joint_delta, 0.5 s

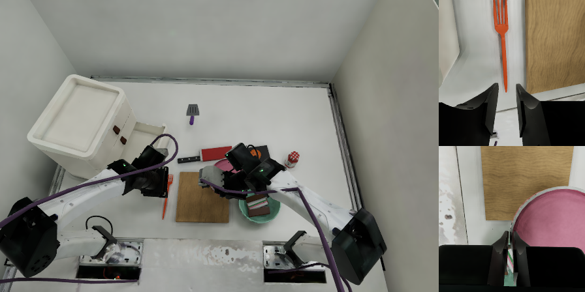R joints 43 76 54 -44 -24 -42, 173 -79 132, -1 53 -85, 100 0 -1, 4. L joints -34 76 43 -38 1 -31, 191 150 73, 26 -20 -94, -7 -98 19, 25. Camera -89 -42 963, 47 0 -88, 3 -100 2

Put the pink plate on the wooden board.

R554601549554453410496 L500500500500500500501
